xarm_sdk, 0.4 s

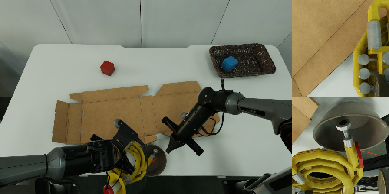R 137 -69 126, -48 51 -71, -73 -68 1, 0. L 126 115 131, 22 1 -98, -62 -77 -15, 14. Camera -1 17 750, 49 -1 -87, -2 -100 0
right.set_servo_cartesian([136.7, -69.4, 125.8, 179.6, 44.4, -47.4])
right.set_gripper_position(0)
left.set_servo_cartesian([126.0, 114.5, 131.1, -171.5, -9.6, -39.9])
left.set_gripper_position(119)

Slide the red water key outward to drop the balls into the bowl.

right.set_servo_cartesian([140.8, -43.3, 121.5, 181.5, 44.2, -47.0])
left.set_servo_cartesian([126.1, 114.2, 126.4, -170.7, -9.4, -41.7])
left.set_gripper_position(0)
